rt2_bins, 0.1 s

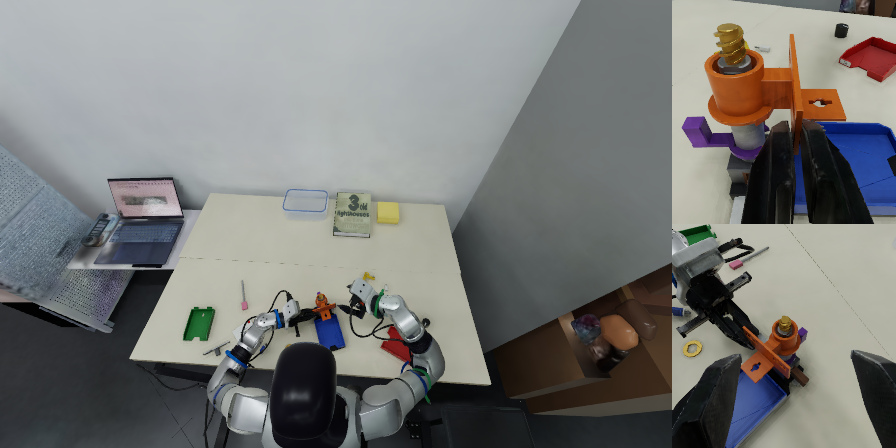R 300 -66 217, 38 78 -50, 90 -43 1, 60. L 295 33 96, 32 -91 -25, -94 -33 0, 3. Camera -48 -63 1021, 62 3 -79, 2 -100 -2

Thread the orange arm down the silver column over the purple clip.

0 128 128 128 128 128 128 67 128 128 128 128 128 128 255
